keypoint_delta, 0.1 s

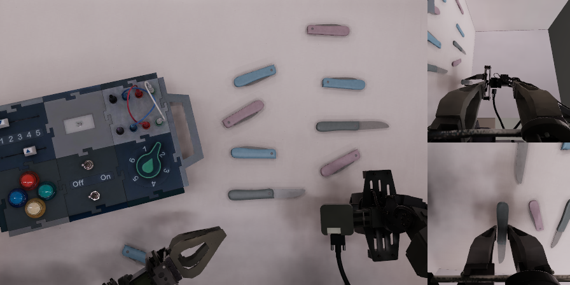R 360 790 -55, 0 100 2, -5 -2 100, 19. L 76 650 -82, 85 0 53, -1 -100 0, 44. Camera 844, 11 99 9, 99 -11 0

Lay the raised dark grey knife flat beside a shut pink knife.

R502518498499499513501501475 L500500500500496500500505500
